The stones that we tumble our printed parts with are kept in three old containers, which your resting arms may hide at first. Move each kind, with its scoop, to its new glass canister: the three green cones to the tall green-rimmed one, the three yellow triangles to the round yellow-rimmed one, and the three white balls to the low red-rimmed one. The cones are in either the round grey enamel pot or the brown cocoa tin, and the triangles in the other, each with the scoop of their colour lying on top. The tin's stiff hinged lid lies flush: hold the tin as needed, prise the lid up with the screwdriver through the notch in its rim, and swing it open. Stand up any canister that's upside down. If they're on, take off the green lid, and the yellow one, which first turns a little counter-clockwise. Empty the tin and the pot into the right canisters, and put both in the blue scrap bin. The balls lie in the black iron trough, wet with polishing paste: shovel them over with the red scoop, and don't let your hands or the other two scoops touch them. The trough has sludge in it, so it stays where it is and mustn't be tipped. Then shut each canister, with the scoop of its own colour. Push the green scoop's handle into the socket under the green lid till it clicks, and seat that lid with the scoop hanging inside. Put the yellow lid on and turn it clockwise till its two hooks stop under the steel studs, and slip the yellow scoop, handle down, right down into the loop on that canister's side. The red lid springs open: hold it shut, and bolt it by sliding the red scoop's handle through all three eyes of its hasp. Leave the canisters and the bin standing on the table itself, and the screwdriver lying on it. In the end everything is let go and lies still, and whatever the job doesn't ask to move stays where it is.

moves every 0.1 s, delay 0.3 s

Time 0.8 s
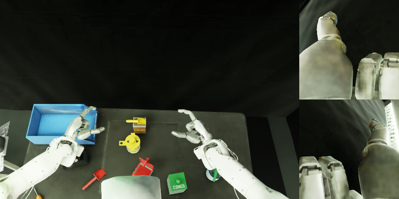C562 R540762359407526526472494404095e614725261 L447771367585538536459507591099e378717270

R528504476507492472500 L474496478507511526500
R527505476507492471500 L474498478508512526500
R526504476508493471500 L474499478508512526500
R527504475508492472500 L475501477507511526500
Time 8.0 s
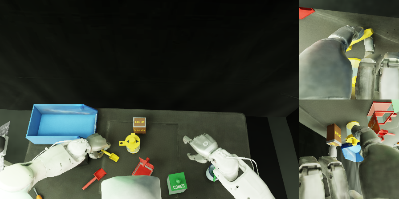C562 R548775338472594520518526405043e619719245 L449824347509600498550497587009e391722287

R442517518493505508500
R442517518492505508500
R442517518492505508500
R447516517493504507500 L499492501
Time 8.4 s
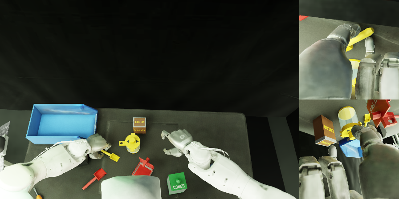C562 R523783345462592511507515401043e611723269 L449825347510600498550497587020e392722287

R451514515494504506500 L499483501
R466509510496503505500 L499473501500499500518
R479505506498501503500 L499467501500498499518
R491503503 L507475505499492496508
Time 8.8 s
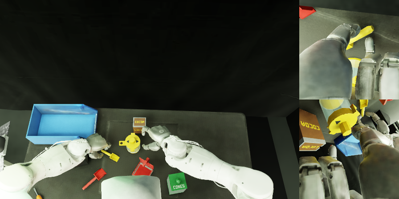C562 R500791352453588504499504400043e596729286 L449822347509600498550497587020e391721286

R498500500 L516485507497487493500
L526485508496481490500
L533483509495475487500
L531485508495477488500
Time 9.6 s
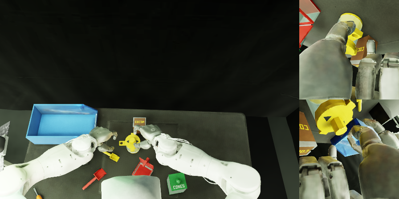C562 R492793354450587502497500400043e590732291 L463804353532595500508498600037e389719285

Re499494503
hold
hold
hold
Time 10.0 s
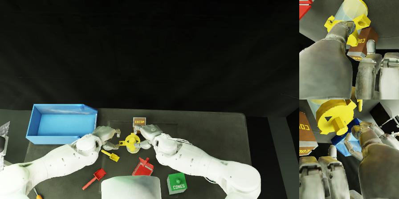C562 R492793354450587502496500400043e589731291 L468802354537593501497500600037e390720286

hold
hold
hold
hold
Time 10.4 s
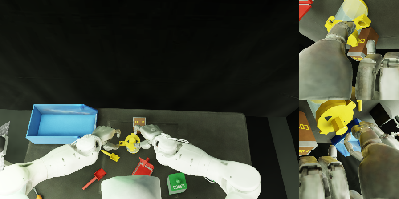C562 R492793354450587502497500400043e589731291 L468802354537593501497500600037e390720286

R496506501 L502506500
R493513502 L504513500
R492516501 L506516499499501500500
R491517501 L507516499
R492514500 L506514499
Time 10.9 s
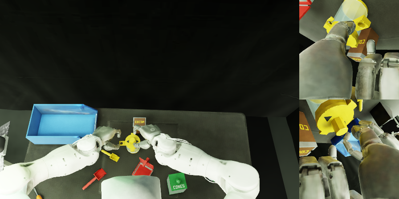C562 R491794354450587502497501400043e588731292 L468804355537593501497500600037e391721286

R493511499 L504511499
R497506500500499500467 L502505500500500500470
R499501500500499500467 L501501500500500500470
R500500500500500500490 L500500500500500500491
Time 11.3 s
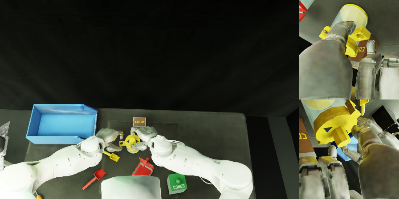C562 R487801355450587502497500400043e584734293 L471810354537593500498500600037e394724288

R501501500500500500490 L500500500500500500491
R501500500500500500490 L500500500500500500491
R501500500500496500490
R500500501500492500490
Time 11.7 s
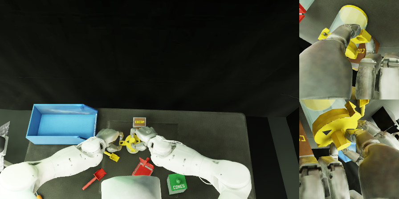C562 R487801355450586502498500400022e583735294 L471811354537593500498500600020e394725289

R500500501500488499490e497492505
R500500500500485499490e496491506
R501500500500484500490
R501500500500484500490
R500500501500484500490
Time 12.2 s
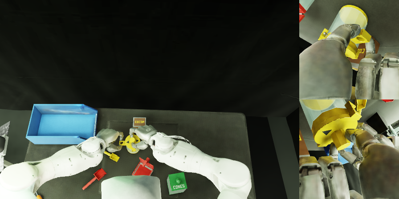C562 R487801355450587494512500401022e582733295 L471811354537593501498500600020e394725289

R500500501500484500490
R500500500500484500490
R500500500500485500490
R500500500500488499490
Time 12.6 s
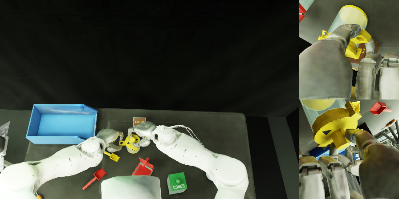C562 R487801355453586482537500407022e579732297 L471811354537593501498500600020e394725289

R500500500500491499490
R500494500500496500490
R500487500
R501485501
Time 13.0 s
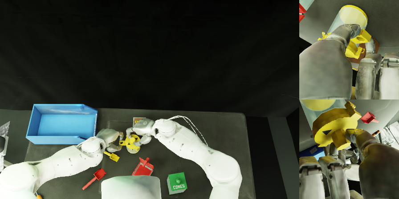C562 R487801355458587473555500416022e574731299 L471811354537593501498500600020e394725289

R501485501
R500492501
hold
hold
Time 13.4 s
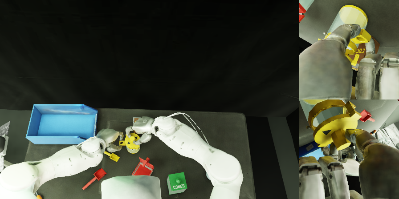C562 R487796355459587472557500418022e575729300 L471811354537593501498500600020e394725289

hold
L500500500500500500522
L500500500500500500522
L500500500500500500512
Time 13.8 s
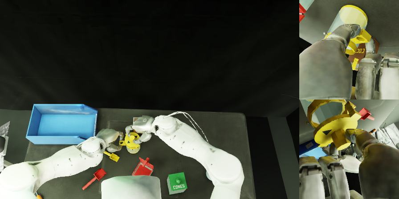C562 R487795355459587472557501418022e575728300 L471811354537593501498500600020e394725289

hold
hold
hold
hold
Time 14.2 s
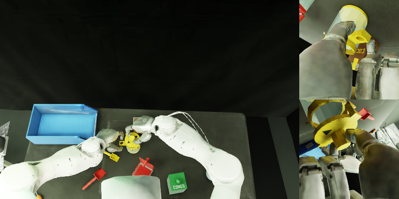C562 R487795355459587472557500417022e576727300 L471811354537593500498500600036e394724288

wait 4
R502493500 L496490500
R504486500500501500490 L492480500
R524489501500509500490 L481471498500497498500
R542496500500516500490 L473466495501495496500
R556502505501521500490 L460464491502492494500
R562506508501524500490 L451463486502489492500
R561513515500525500490 L448463485502487492500
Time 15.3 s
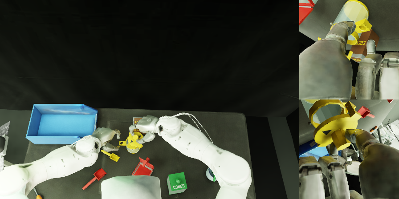C562 R494792355456587475549500413022e583726296 L466801353539592501496500600037e388719283

R558518521500524500490 L448463485501487491500
R552522527501523500490 L448463485501488491500
R548525533501523500490 L449462484502488492500
R540526533500520500490 L452465485502488492500
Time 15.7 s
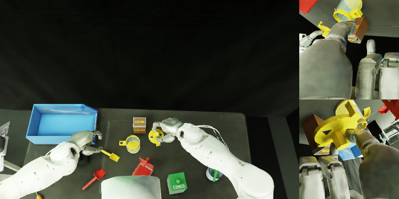C562 R519796361451587493515500401022e597726286 L446785346549586511480499598037e374712262

R533526532500517500490 L455468486502489493500
R521519522500511500490 L469477490501492495500
R511511513500506500490 L481486494501495497500
R504504507501503500490 L492494497
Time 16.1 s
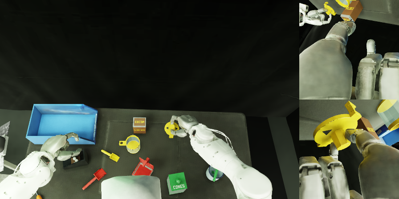C562 R539807376451587510481501402022e597731284 L426770338557579522463500593037e369707238

L498499500
hold
hold
hold
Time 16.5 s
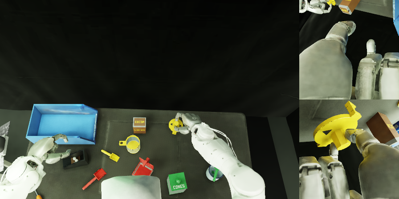C562 R543811381453587514473501404022e594734286 L419764335558577527458500591037e369706228

R500505500
R500511500
R499514499
R499514499
R500511500
R500507500
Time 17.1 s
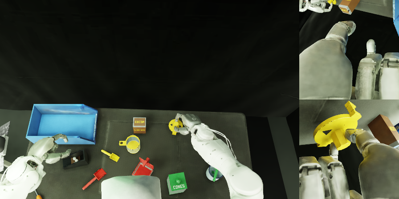C562 R544814381453587514473501404022e593736287 L419764335558577527458500591037e369706228

R499503500500500501514
R499501500500500501514
R500500500500500500508
hold
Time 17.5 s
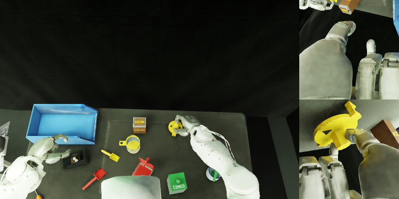C562 R544818381453587514473501404023e591738287 L419764335558577527458500591037e369706228

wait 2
R503494499
R505489498
R509482498
R511476497
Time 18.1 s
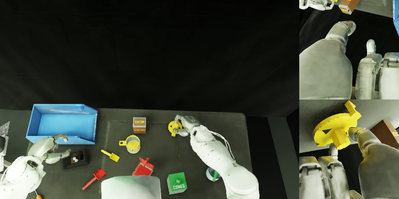C562 R543818381452587514473501404031e591738287 L419764335558577527458500591037e369706228

R510481498
R507488498
R503494499
hold
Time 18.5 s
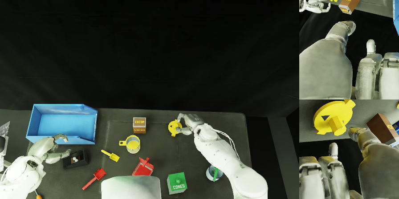C562 R547810380452587514473501404031e596734285 L419764335558577527458500591037e369706228

hold
hold
L499499501502503502500e500499501
L498496504508510507500e500497504
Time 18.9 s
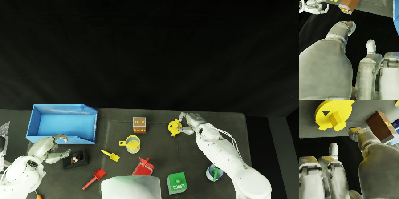C562 R548808380452587514473501404031e598732284 L419764335558577527458500591037e369705228

L499495505513517512500e500495507
L501498502515522515500e500494509
L501504497513525516500e500495510
L501507494509522515500e500497508
L501506495505514509500e500498505
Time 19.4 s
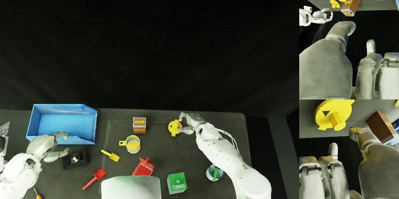C562 R548808380452587514473501404031e598732284 L418762337553580528477482596037e369704230

L500503497502505503500e500499502
L500502499
hold
hold
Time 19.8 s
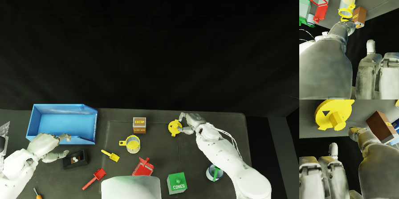C562 R548808380452587514473501404031e598732284 L419764336545586525508469595037e369703233

hold
R493495500501500504540 L501502502496501503500
R485490500501499508540 L502503504492502507500
R469486499502497516520 L506505508486504513500
R454482499504497523505 L508508512480505517500
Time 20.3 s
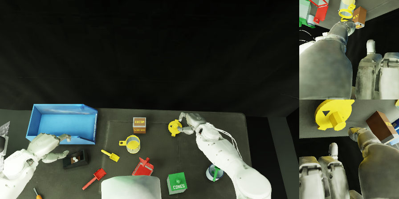C562 R548807380451586515473501404042e598733284 L419764336544587523508470595037e369703234

R447488500504496527500 L509508512478505518500
R444495500504495529500 L509509511477504519500
R448506499504496526500 L508510510478502519500
R453512499503497523500 L507510508479501519500
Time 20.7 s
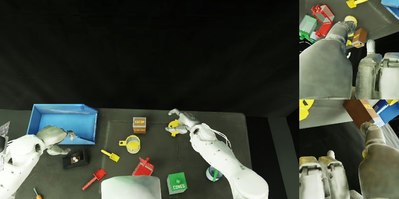C562 R532801379429569515477497403072e594737284 L420768339525597497517499599037e370708246

R467511498502498515500 L504511505480498517500
R481509498501498509500 L502511503482496516500
R492504500501499504500 L500511500485495514500
R496501499 L499509500488494513500
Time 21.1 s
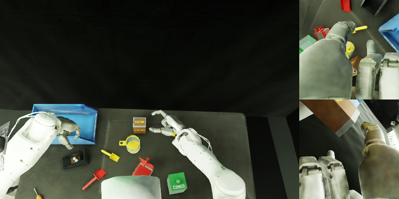C562 R512803379408538513484494401072e581750287 L422773343498593462513538592037e376712267

L496508500489493513500
L496508498489493512500
L493511494490489513500
L490514491491485515500
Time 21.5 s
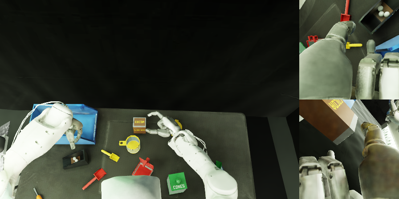C562 R508804378406532511486494401072e576753288 L421778342485579440495560580037e386705282

Re500505496 L487515488493483515500
Re500506495 L486516486494482515500e519490511
L484516484496481514500e525478512
L484514484499481513500
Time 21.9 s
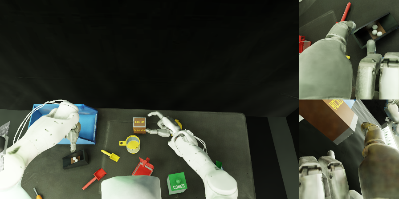C562 R508804378406532512486494401072e576754288 L418784339484565426467568566037e395698291

L484513484501481512500
L483513483502481512500e536480511
L481513481504480513500e535483509
L480514479506479513500
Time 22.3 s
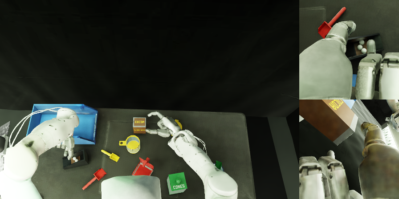C562 R508804378406532512486494401072e576755287 L411791331496558419436561547037e405691296

L477515475508477514500
L475516473509475514500e524495505
Re500505496 L475515473511475514500
Re499506496 L475515472513476514500
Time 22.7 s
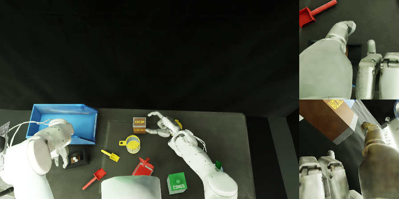C562 R508804378406532512486494401072e576755287 L403798321511564424414544525037e417685299

L474515471514476513500
L474515471514476513500e500503501
L475515471515476513500e502505503
L475514471515478514500
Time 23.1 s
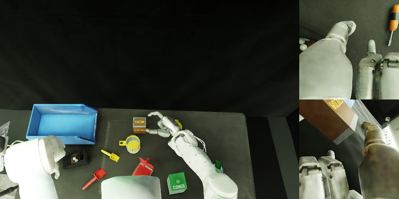C562 R508804378406532512486494401072e575756286 L392805308521580444402521495037e420683300

L477513472514480513500
L479512474514481511500
L486508482509487507500e487507498
L492505489505493504500e497506501
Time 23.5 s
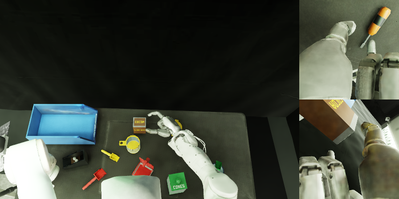C562 R508804378406532512486494401072e575756286 L381811296517594471407505463037e417685299

L496502496503497502500
L499501498
hold
hold
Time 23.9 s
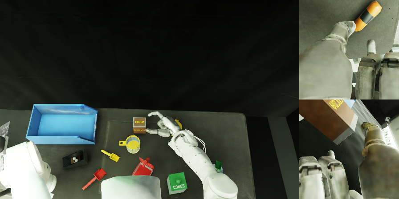C562 R508804378406532512486494401072e575756286 L376814289511598485414501448037e411688298

hold
R494503501 L502507499499500501500
R488505503499500500500 L504513498499501502500
R484505503 L504516497
R483505503 L503518497
R485504502 L502515496
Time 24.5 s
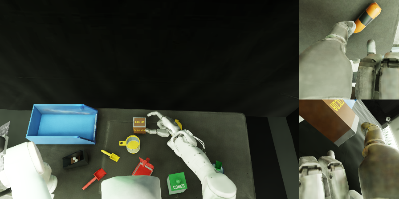C562 R507805379406533512485493401072e573757286 L376817288509598485415500448037e411690298

R488503501 L501512497
R494502501500500500461 L500506499500500500469e505507504
R498500500500500500461 L500501499500500500469e506503503
R500500500500500500488 L501500500500501500492
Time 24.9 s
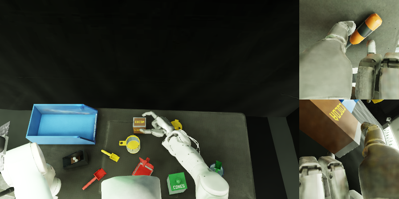C562 R500807380406533511486493401072e568758288 L377823287509598485414500449037e411696300

R501500500501500500488 L500500500500500500493
R500499500500500500488 L500500500500500500493
hold
L500490500
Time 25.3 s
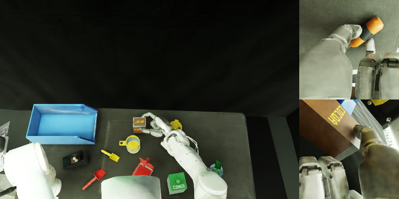C562 R499808380406533511486493401049e566758288 L378824287509598485414500449017e412697301

L500479501
L507475507496508494490
L512474512493515487490
L516475516491519483490
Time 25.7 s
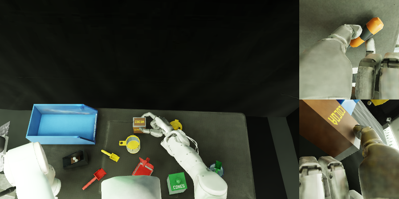C562 R499808380406533511486493401049e567758288 L378821287509598485414500449017e413694300

L519476518489522481490
Re498505497 L519476519489523480490
Re498505496 L520477518490523480490
L522477518489523480490
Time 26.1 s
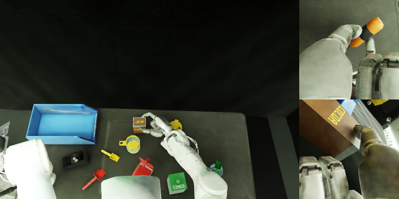C562 R499807380406533511486493401049e567758288 L383810292525592469406515470017e418683299

L523477518488522480490
L525478517488522480490
L527478517488523481490
L531478516486524485490
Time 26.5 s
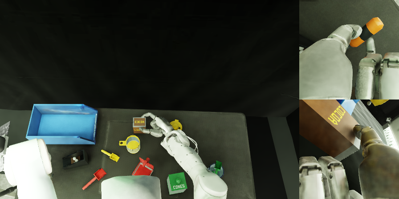C562 R499808379406533511486492401049e566759287 L393800300536574444410543499017e422677297

L534478515484526487490
L534480519486528492490
L534481522489529496490
L526479531498529493490
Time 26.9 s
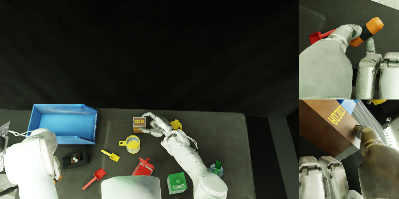C562 R499807380406533511486493401049e566759287 L405790308528551418429568518017e424677298

L516479540507528489490
L508480544513523484490
L504482544516519479490
L502485543518517478490
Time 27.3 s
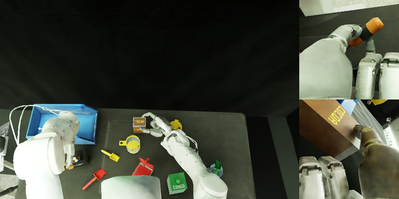C562 R499807380406533511486493401049e566759287 L417781320493542410450577540017e428678299

L503487542519515478490
L505490542519514478490
Re498504497 L507493542520513478490
Re498505497 L514500543522512480490e470519495
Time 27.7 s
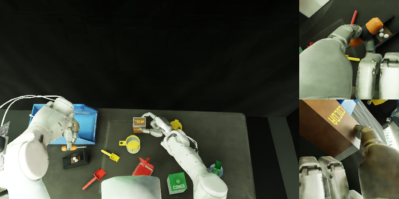C562 R499807380406533511486493401049e566759287 L418774340484568428489571570017e416675294

L520505544524511481490e471525498
L529517539525506487490
L539526535525501494490
L545532527521497501490
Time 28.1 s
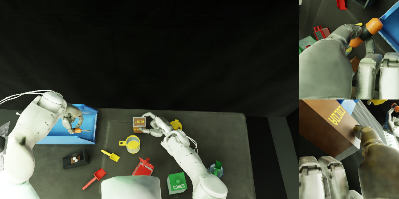C562 R499808379406533511486492401049e566760286 L423772360497591459524541588017e407680292

L548537519516493506490
L550538513513491510490
L549539510511489513490e539524521
L543532506507491510490e535526516
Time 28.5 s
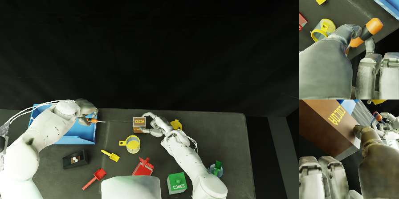C562 R499807380406533511486493401049e566760286 L440784375501600493524507597016e408688296

L535526501504494506490
L526516500502498503490
L520509499
L509503500
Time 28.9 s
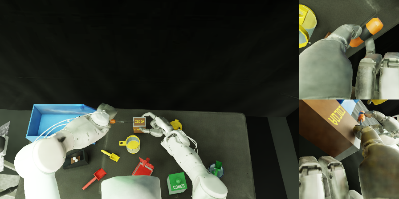C562 R499807380406533511486493401049e566760286 L459799380485599506509496599016e422697304

L502501499
hold
hold
hold
